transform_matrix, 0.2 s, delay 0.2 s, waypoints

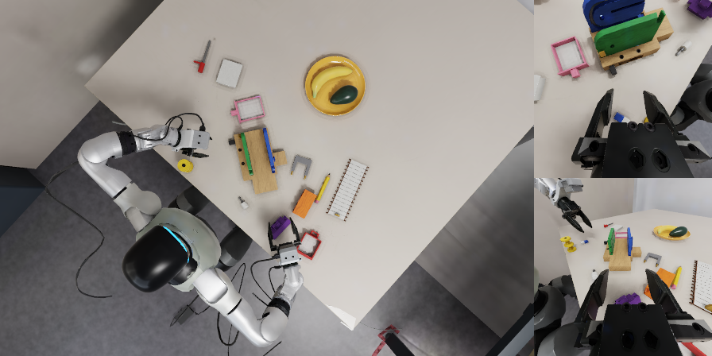R 231 -156 109, 52 84 -18, 85 -53 -1, 60. L 236 168 87, 37 -53 -76, -83 -55 -2, 47. Camera 266 -65 1327, 3 3 -100, 71 -70 0
right matrix: 0.104 0.849 0.519 0.231 0.146 -0.529 0.836 -0.156 0.984 -0.011 -0.179 0.109; gripper: 0.060
left matrix: 0.410 -0.832 0.373 0.236 -0.642 -0.554 -0.531 0.168 0.648 -0.021 -0.761 0.087; gripper: 0.047

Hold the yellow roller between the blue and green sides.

right matrix: 0.107 0.851 0.514 0.232 0.155 -0.524 0.837 -0.156 0.982 -0.009 -0.188 0.110
left matrix: 0.189 -0.965 0.183 0.201 -0.779 -0.261 -0.570 0.189 0.597 -0.035 -0.801 0.107; gripper: 0.064
